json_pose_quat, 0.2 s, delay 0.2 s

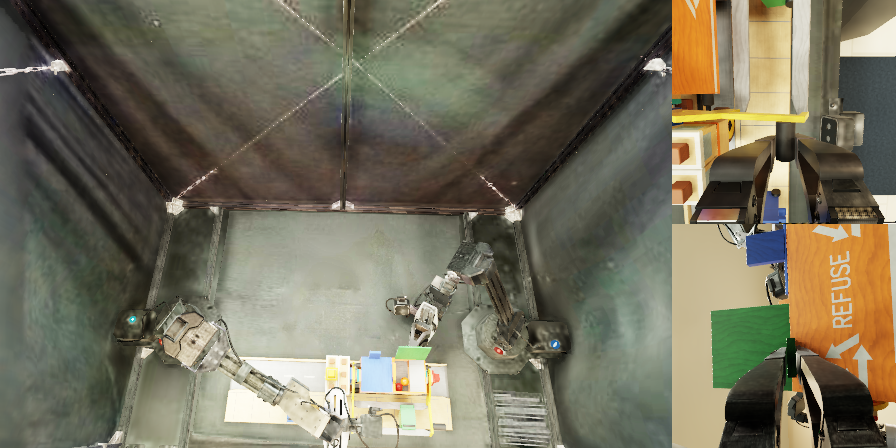R -57 -190 143, -74 55 38, -46 0 -89, 6. L -239 -11 109, 0 -26 -96, -100 0 0, 12. Camera -224 7 1240, 44 1 -90, 3 -100 0
{"right": {"position": [-0.057, -0.190, 0.143], "rotation": [0.684, -0.526, -0.178, 0.473], "gripper": 0.006}, "left": {"position": [-0.239, -0.011, 0.109], "rotation": [0.095, 0.702, -0.699, 0.093], "gripper": 0.012}}

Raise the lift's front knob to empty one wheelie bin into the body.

{"right": {"position": [-0.057, -0.191, 0.145], "rotation": [0.684, -0.525, -0.180, 0.473], "gripper": 0.000}, "left": {"position": [-0.236, -0.010, 0.089], "rotation": [0.088, 0.700, -0.703, 0.092], "gripper": 0.000}}
